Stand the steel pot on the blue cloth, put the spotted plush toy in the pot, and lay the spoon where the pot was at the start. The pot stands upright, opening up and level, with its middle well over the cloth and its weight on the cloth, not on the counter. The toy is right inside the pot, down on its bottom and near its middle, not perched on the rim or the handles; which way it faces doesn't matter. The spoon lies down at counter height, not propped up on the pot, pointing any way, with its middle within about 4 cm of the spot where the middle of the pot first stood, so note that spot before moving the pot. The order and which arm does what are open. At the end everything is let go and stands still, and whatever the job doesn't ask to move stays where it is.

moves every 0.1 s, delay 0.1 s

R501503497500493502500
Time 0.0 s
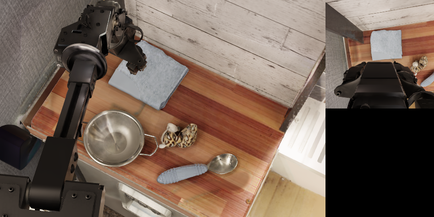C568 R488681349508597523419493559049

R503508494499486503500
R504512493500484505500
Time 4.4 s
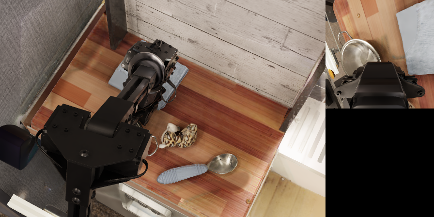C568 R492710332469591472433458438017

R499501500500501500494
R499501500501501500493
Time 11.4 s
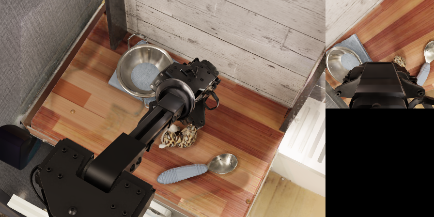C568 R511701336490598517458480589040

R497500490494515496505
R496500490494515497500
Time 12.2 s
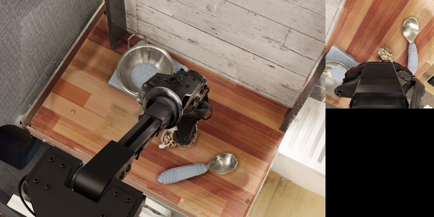C568 R511702330498600507491493599046

R498499494496508499500
R497500493495509499500
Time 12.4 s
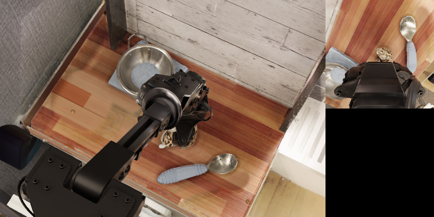C568 R511702329499600506497494600046

R497499495496504499500
R498499498
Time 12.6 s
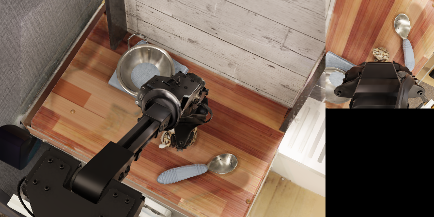C568 R511703328499600504504496600046

R498498499
R498498499
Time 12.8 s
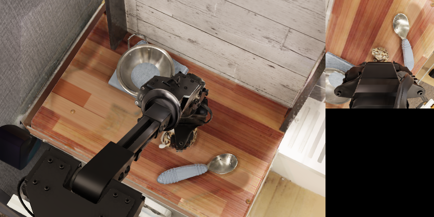C568 R511703327500600504504496600046

R498498499
R497498500
R498499500
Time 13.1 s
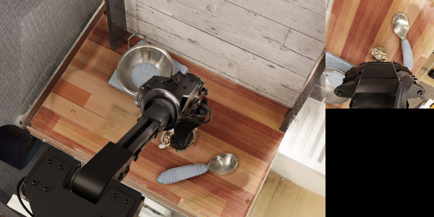C568 R510702327500600503503497600046

hold
hold
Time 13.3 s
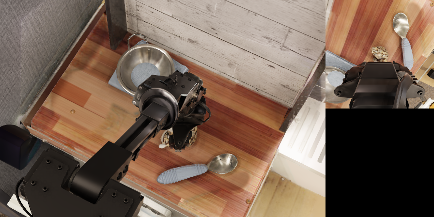C568 R510702327500600503503497600046

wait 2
R500513500
R500525501
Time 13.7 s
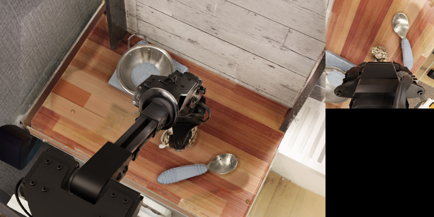C568 R510702327500600502503498600046

R500530501
R499531499
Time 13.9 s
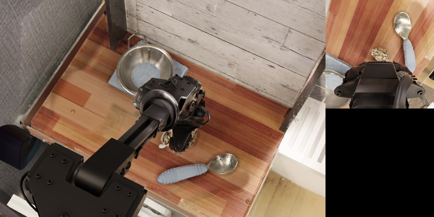C568 R510707327501600503503497600046

R499519500500500501460
R500507501500500501460
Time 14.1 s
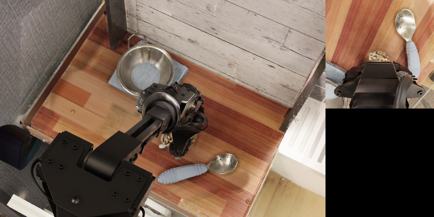C568 R510712327501600502503498600039

R501501502501500500469
R501501502501500500474
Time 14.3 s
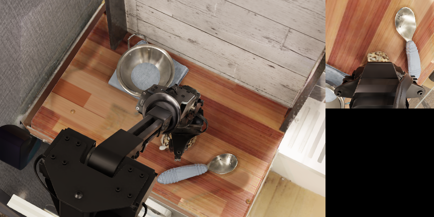C568 R510713327501600501503499600027

R500502502501500500474
R501501502501500500474
R502487503
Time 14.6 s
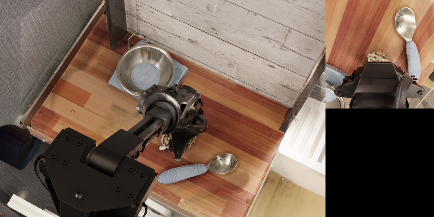C568 R510713327501600501503499600027

R503472504
R502468503
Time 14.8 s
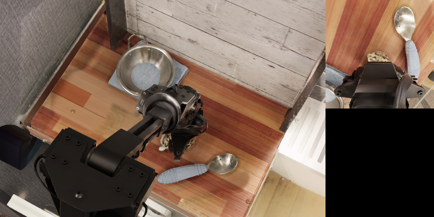C568 R510712326499600500503500600027

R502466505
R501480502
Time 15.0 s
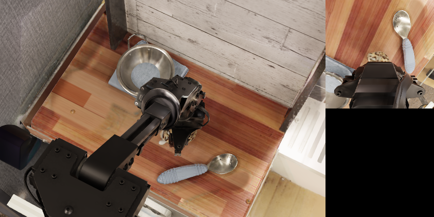C568 R510705327499600500503500600023

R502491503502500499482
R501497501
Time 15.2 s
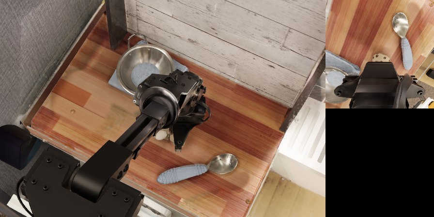C568 R510702327499600501503499600000

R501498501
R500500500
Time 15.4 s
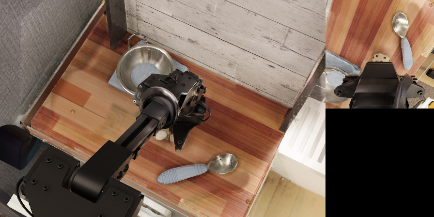C568 R510702327500600501503499600000

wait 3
R497499500500506500514
R495499500500512500512
R494500500500514500521
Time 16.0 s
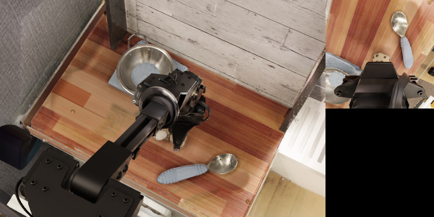C568 R510702328500600502509498600008

R495501500500514500513
R495501499499515500520
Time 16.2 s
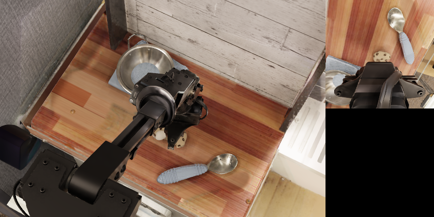C568 R509702328500600502519498598021

R495501499499515500514
R495501499500514500519
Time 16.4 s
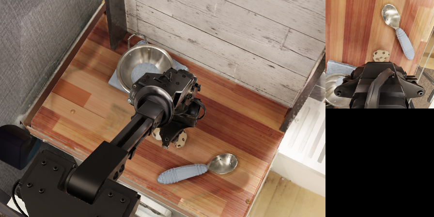C568 R508702328500600502531499595033

R495502499499514500513
R497501499500508500507
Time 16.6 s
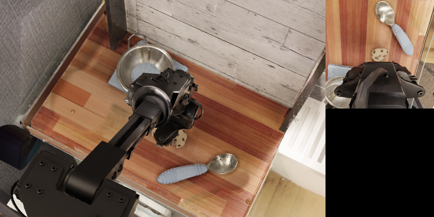C568 R507702328500600501541499591045

R498501500
hold
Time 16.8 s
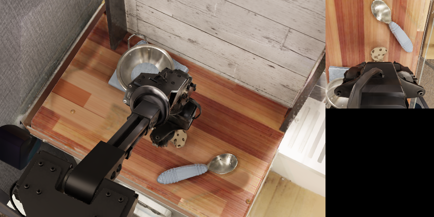C568 R507702328499600501545499589048

hold
hold
R499514499
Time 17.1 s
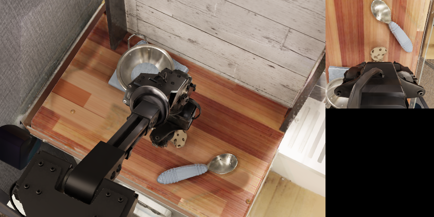C568 R507702328500600501545499589048

R499526498
R498530496
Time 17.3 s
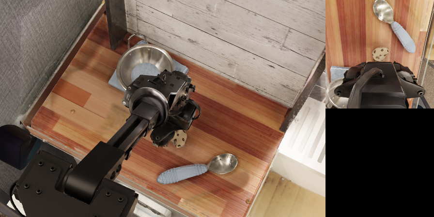C568 R507704329501600504545496589048

R498531496
R499519497498500500460
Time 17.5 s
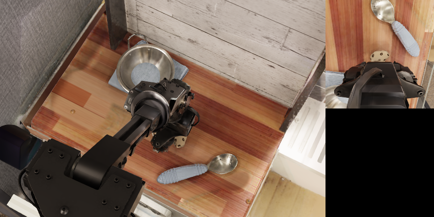C568 R507710328502600503545496589048

R498508497498500500460
R499502499500500501466
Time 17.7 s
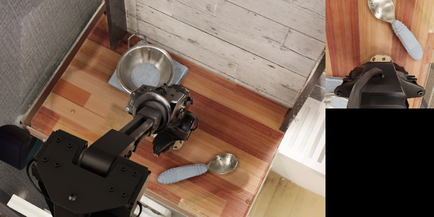C568 R507713328501600502545497589029

R500502499500500501478
R500502499499500500478
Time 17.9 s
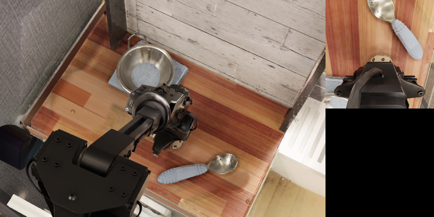C568 R507713328501600502545497589023

R500501499500500500478
R501487501
R502472503
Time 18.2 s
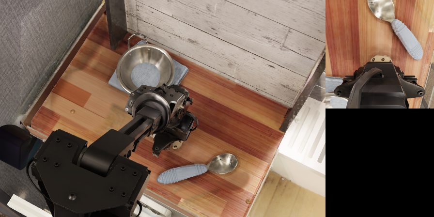C568 R506713327501600502545498589023

R502467503
R503466505
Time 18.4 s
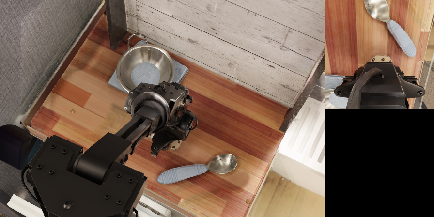C568 R506709327500600500545500589023

R502479503
R502491503
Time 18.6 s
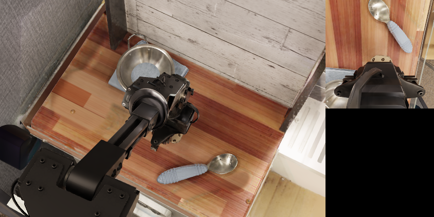C568 R506703327500600501545499589023

R501497501
R501497501
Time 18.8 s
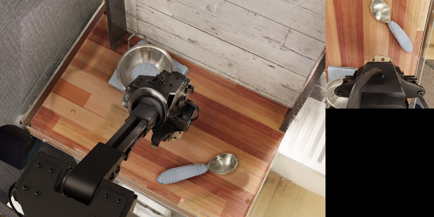C568 R506702328500600502545498589023

R501497501
R501497501
R501498501
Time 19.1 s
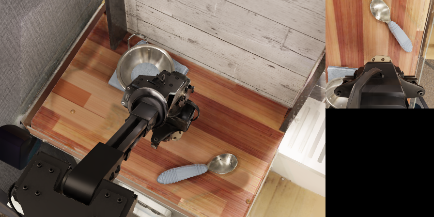C568 R506702328500600502545499589023

hold
hold
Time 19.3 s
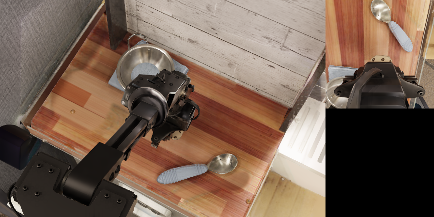C568 R506702328500600502545499589023

hold
R497496508499496500490
R494492516499492500490
R490491527500487500490
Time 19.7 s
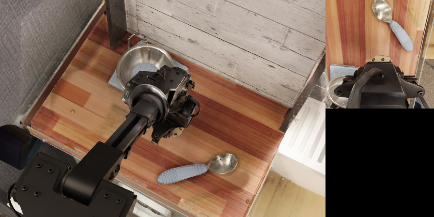C568 R506700330500600502543498590023

R486492532500484500490
R489497524500488500490
